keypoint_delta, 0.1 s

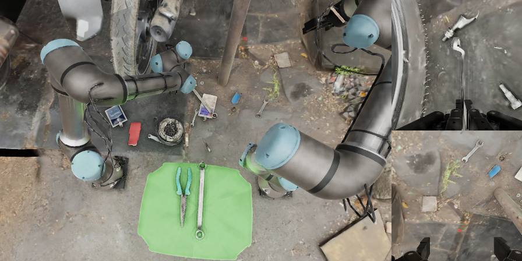R 458 591 640, -11 90 43, -97 -1 -22, 88. L -180 1003 727, -44 88 18, 86 47 -19, 7. Camera 1049, 1 93 36, 100 -1 0

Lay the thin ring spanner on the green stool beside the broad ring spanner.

L508490497495496503506502500
